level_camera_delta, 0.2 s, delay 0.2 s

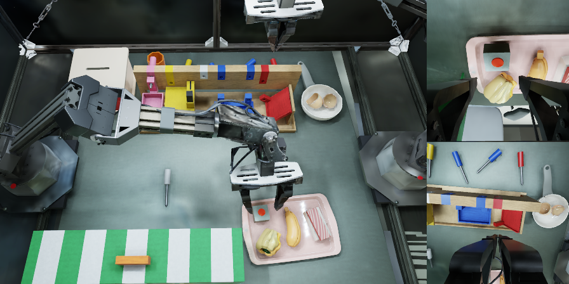R 141 528 503, -1 100 1, 100 1 9, 0. L 120 705 183, 7 91 -41, 99 -2 11, 52. Camera 770, 0 90 44, 100 -1 0

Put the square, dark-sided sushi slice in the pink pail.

R500500500 L501534497500500502501
